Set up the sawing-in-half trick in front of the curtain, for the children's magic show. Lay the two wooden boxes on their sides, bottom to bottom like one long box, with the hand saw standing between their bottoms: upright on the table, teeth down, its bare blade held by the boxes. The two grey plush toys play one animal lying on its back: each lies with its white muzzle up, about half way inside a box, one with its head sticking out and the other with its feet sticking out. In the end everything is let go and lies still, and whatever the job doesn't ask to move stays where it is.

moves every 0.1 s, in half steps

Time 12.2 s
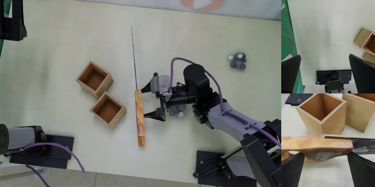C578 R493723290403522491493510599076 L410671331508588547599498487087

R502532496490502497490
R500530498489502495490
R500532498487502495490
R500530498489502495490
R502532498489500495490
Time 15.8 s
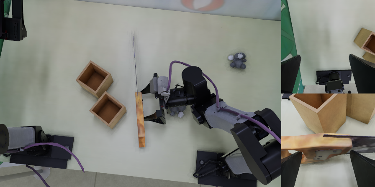C578 R494729289403524492495515599086 L410671331508588547599498487087

hold
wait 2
R508500499
R516500500
R514500498
R510496497
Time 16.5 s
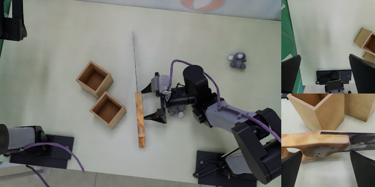C578 R495730290403525492496516599086 L410671331508588547599498487087

R505494493502496504500
R505494493
R532496496
R558496497
R568490492508496499500
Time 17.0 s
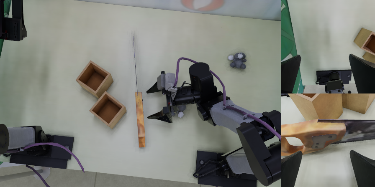C578 R501731290404527493499521598086 L410671331508588547599498487087

R561480487518492496500
R530464481533488488500
R504452483546486481500
R494454483549488470460
R493468477544492463460
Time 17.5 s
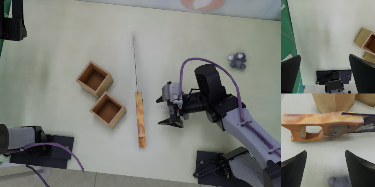C578 R507724282409541490494512599058 L410671331508588547599498487087

R500480478542494459471
R504484477539496455493
R506484481539494455500
R506482483539494455500
R505482487537494456500
